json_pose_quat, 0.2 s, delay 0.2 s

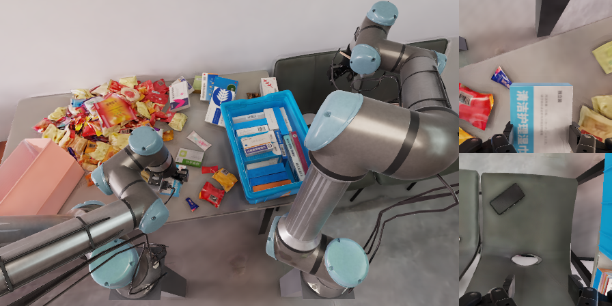R 641 -417 223, 17 3 -98, -21 98 -1, 66. L 292 202 111, 10 -2 -99, 18 98 0, 65. Camera -112 -16 993, 50 2 -87, 0 -100 -2
{"right": {"position": [0.641, -0.417, 0.223], "rotation": [0.087, -0.104, 0.991, 0.006], "gripper": 0.066}, "left": {"position": [0.292, 0.202, 0.111], "rotation": [0.053, 0.091, 0.994, -0.003], "gripper": 0.065}}

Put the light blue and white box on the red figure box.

{"right": {"position": [0.641, -0.418, 0.223], "rotation": [0.087, -0.103, 0.991, 0.006]}, "left": {"position": [0.364, 0.142, 0.213], "rotation": [0.058, 0.071, 0.996, -0.003], "gripper": 0.064}}
